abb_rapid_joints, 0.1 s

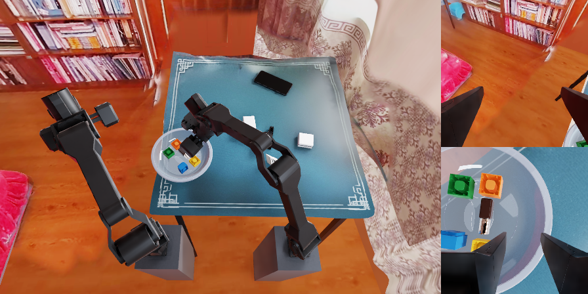R joints 42 123 101 -46 -3 -10, 368 108 73, 23 28 -93, 78 -62 1, 39. L joints 35 71 75 -44 -1 2, 294 435 284, 62 44 -65, 56 -83 -2, 86. Camera -146 33 920, 50 0 -87, 1 -100 1
T_ROB_R: MoveAbsJ [41.6,123.4,100.9,-46.5,-3.3,-9.6], vmax, fine, tool0;
T_ROB_R: g_MoveTo 39.3;
T_ROB_L: MoveAbsJ [34.5,71.3,75.0,-44.1,-0.5,1.5], vmax, fine, tool0;
T_ROB_L: g_MoveTo 86.0;

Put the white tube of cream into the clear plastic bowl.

T_ROB_R: MoveAbsJ [33.7,120.4,96.9,-49.2,-6.3,-22.8], vmax, fine, tool0;
T_ROB_R: g_MoveTo 40.2;
